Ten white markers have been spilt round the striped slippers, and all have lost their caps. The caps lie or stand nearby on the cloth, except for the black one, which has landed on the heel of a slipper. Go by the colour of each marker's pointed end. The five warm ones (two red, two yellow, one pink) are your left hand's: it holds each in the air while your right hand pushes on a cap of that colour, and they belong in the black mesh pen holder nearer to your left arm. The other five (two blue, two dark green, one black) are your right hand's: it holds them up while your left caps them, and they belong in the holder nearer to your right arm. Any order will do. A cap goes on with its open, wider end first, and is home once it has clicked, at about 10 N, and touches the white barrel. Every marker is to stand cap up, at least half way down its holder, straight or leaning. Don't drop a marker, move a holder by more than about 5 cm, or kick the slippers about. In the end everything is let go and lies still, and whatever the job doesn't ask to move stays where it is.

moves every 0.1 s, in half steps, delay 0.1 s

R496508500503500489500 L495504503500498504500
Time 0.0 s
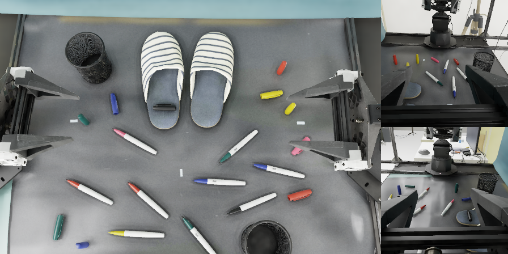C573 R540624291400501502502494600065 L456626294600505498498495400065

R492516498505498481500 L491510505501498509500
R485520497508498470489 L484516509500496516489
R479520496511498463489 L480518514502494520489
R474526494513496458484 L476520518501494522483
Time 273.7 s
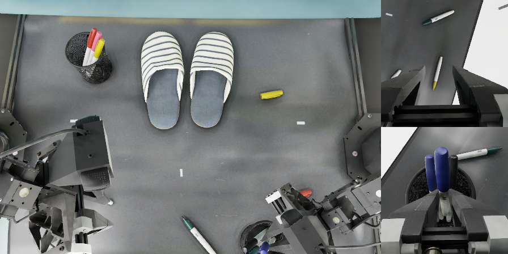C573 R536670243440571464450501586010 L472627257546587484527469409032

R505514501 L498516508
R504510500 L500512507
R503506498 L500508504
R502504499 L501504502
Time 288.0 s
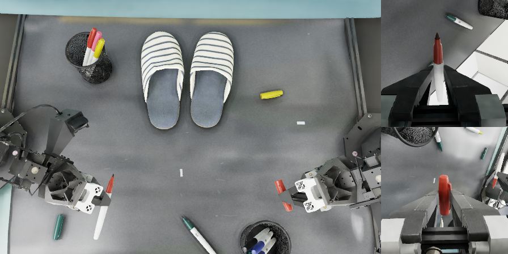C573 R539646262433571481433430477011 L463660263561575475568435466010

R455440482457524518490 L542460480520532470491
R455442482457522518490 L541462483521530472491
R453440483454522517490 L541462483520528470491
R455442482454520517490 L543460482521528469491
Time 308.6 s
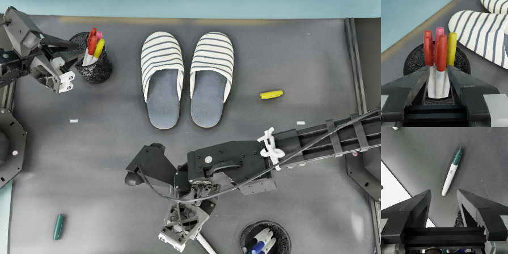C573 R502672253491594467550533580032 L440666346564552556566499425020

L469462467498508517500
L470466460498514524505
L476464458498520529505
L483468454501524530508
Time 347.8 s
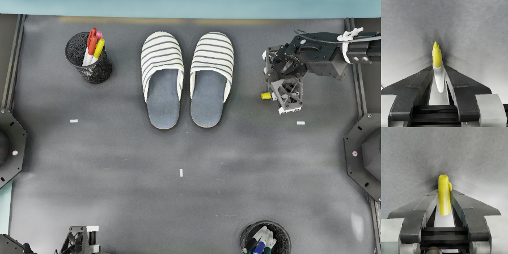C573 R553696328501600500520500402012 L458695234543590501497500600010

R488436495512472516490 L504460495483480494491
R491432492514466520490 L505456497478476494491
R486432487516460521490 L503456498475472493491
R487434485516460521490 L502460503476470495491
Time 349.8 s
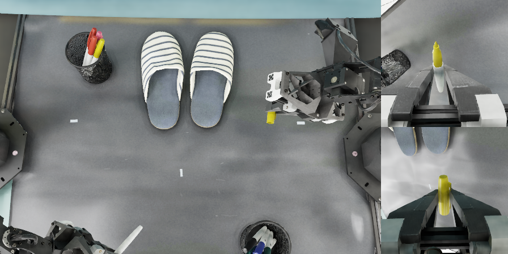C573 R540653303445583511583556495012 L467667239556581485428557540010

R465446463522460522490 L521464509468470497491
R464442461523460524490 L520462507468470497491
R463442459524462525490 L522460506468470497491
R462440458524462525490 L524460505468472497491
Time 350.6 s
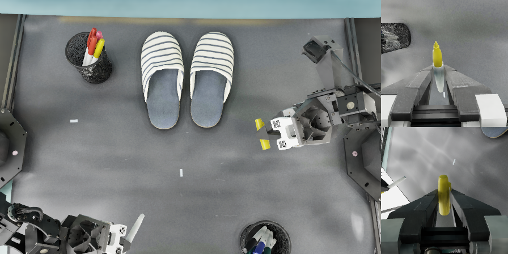C573 R531642289427568500562565544012 L473660244561577480421562495010

R461440456524466530490 L528460505467472498491
R461442456525466532490 L528460505467472498491
R460442454525468532490 L528460505466474497491
R460446454525470532490 L531460505466474497491
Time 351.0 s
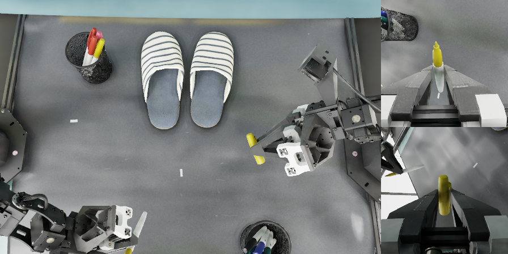C573 R526636282419558493540565564012 L477656245564574478423558471010

R459446452526470533490 L531460505466474497491
R460446454526470533490 L531460505466474497491
R459446452527472535490 L531460505466474497491
R457446453525474536490 L530460504466474497491
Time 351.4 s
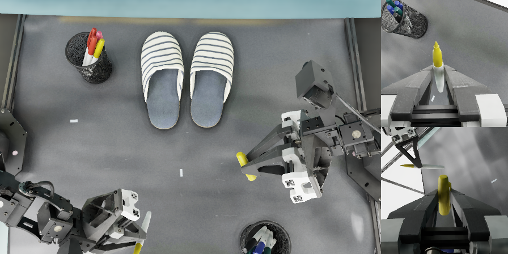C573 R521630273412546485517558580012 L481653247567570475429550450010

R459448452526476538490 L533460504466474497491
R459448452526478538490 L533462504467476498491
R458448451526478538490 L534464503467476498491
R458448451527478540490 L534468503467476498491
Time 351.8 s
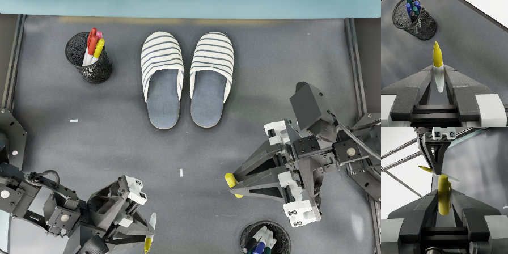C573 R515626265408533478494545589012 L485648249570566473438539432010

R458450451527482542490 L535472501467478498491
R458450451527484542490 L534470499467478498491
R456452452522488543490 L535472501467478498491
R457456458519490540490 L534474499471480498491
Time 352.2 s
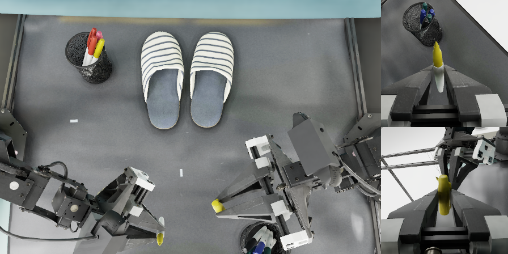C573 R508621255406516470474521594012 L491644250574561471450522416010

R467462471514494531490 L527478498478486499491
R471466478512496528490 L523480496480490498491
R472466479512496528490 L520482495482490497491
R473468481511496526490 L520480495482490497491
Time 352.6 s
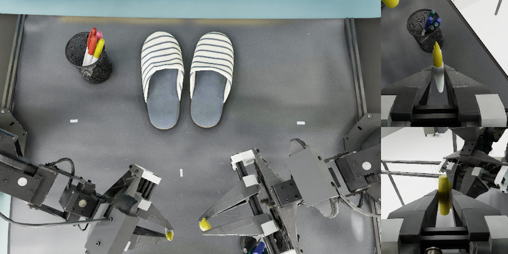C573 R504620251406507467468510594012 L494643250575559470456512411010

R477468483510498525490 L518482494485492497491
R484468488507498519490 L514484496489494497491
R483470491506500518490 L514484496491494496491
R482474492506500518490 L513484495489496497491
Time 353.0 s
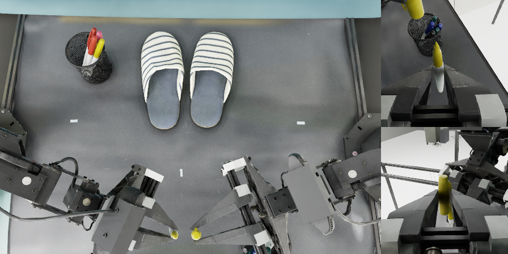C573 R501619249406501466466500594012 L495642249576557470460505409010

R479474491505500520490 L515482494489496497491
R481474490505500520490 L515484494489494497491
R485474495503502517490 L512486497493496495491
R491474496500500512490 L510486497497498495491
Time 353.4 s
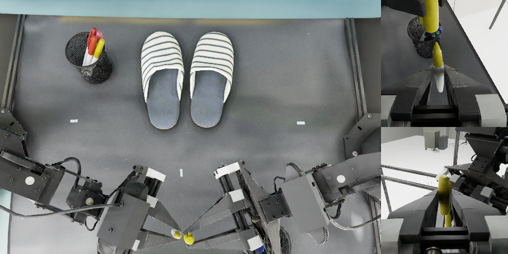C573 R499619247406496465466493594012 L496641249577556469463500407010

R493474500498500508490 L508486498
R494474501498500508490 L507486496
R494476501497502506490 L507486496
R495476503497502506490 L504488495
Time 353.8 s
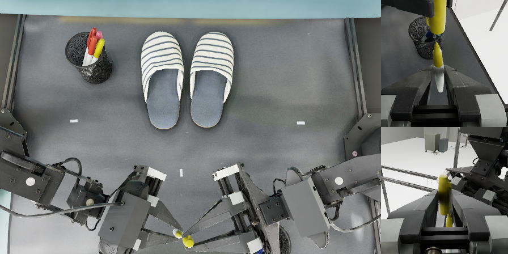C573 R499619247407495465465492593012 L497641249578555470464500407010

R495482503 L502492496
R498486501 L501496497
R498490501
R499494503
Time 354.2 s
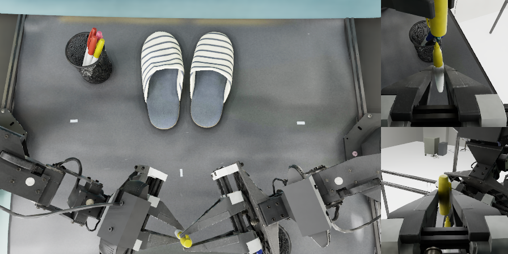C573 R498617247406492465466492594012 L498640249578554469464500407010

R499496503
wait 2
R500498504
R499502510
R499502510
R498504508
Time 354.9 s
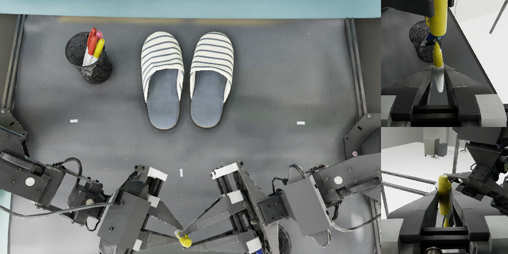C573 R498616247407492465466492594012 L498640249578554469464500407010

R500504504
R499508503
R499512503
R499516503
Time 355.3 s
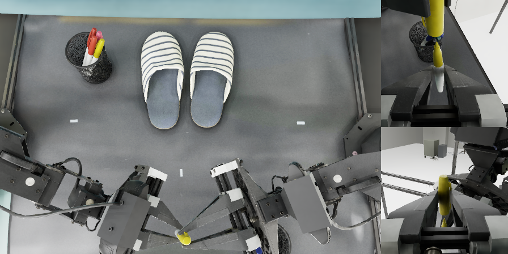C573 R498616247407491465466491594012 L498640249578554469464500407010

R499518503
R499520503
R500522504
R500522504
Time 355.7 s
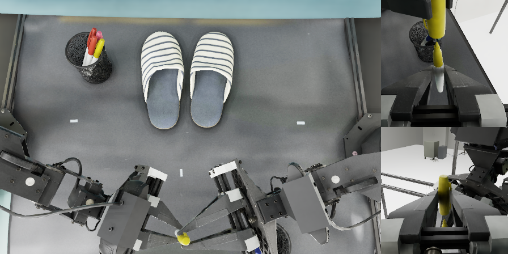C573 R497616247407490465466491594012 L498640249578554469464500407010

R500526504
R500530504
R500536504
R499542505
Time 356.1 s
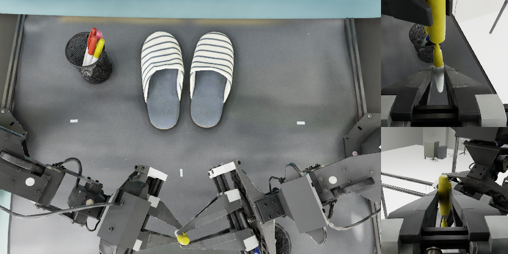C573 R497617247407490465466491594012 L498640249578554469464500407010

R498544504
R496548505500500493490
R497544506 L502498503
R498540508 L502498503
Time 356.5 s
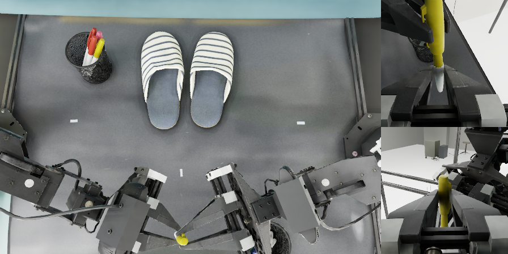C573 R496622247407490465466492594012 L497640248578554469463500407010

R499534505 L502496503
R500530507 L502494503
R500534507 L504490502
R500532507 L504486502
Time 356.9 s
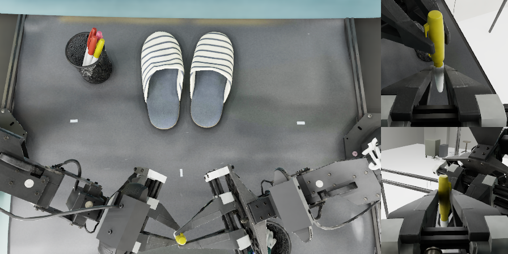C573 R496626247407490465465492593012 L497640248578555469463500407010

R501534509 L504486502
R501526509 L505488504
R501524509 L505488504
R501522509 L505486504
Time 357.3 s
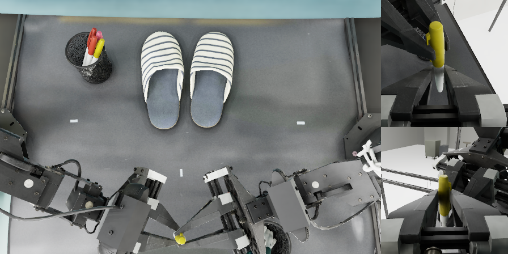C573 R496627247407490465465492593012 L497640248577555469463499407010

R502522508 L505486504
R502522508 L505488504
R502522508 L505488504
R500522507501502495490 L505488501
R500520504 L504486500
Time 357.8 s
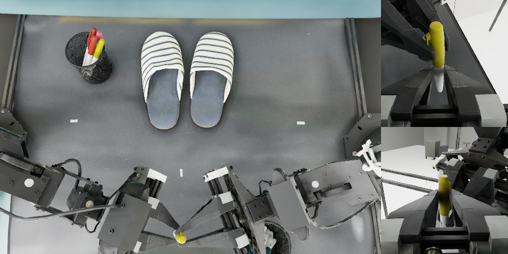C573 R496627247407489465465492593012 L497640249577556469463500407010

R500518504 L504486500
R501516502 L504486500
R500514504 L504488500
R500514504 L504488500
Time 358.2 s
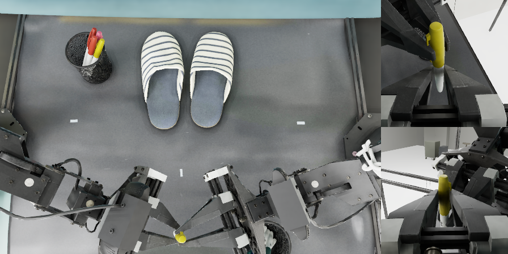C573 R496628247407489465466492594012 L497640249577556469463500407010

R499514503 L503490501
R499512503 L503492501
R499514503 L503492501
R499514503 L502494499
R499514503 L502492499
R499514503 L502494499
R498516504 L501496502
R498516504 L500496500
R498516504 L500496500
R499514503 L500496500
R499516503 L500496500
R499514503
R498516504
R498516504
R499516503
R502496503
R504476502
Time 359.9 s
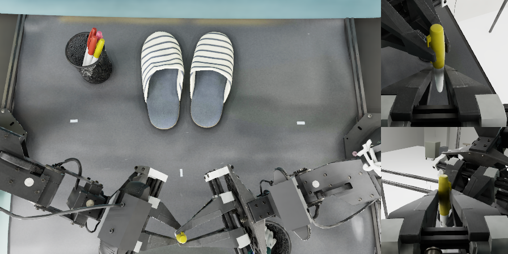C573 R496627247407489465465492594012 L498639249578555469463500407010

R503482501
R499492498 L495506496
L493514495
L494512494
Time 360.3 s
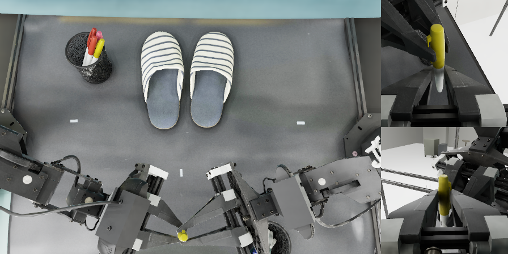C573 R497625248407491465466493594012 L498637249579553469464500407010

L496512498
L496512498
L496512498
L496512498
L496512498
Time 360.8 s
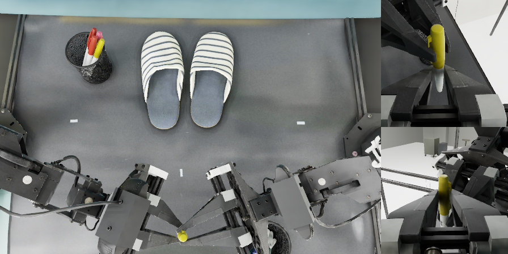C573 R496625248407492465466493594012 L498637249579553470464500407010

L496512498
L499510498
L497508499
L497508499
L497508499
L497508499
L497508499
L497508499
L497508499
L499506498
L499504498
L499504498
L499506498
L499504498
L499504498
hold
L499504498
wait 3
L500504500
hold
hold
R500498500500500500517
R502498499500500500517
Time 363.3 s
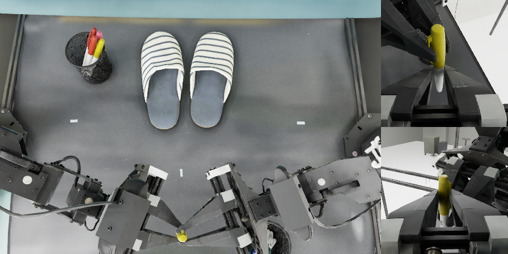C573 R496625248407492465466492594013 L498637249579554469464500407010

R500498500500500500513
L502502508
L505502513
L504502511
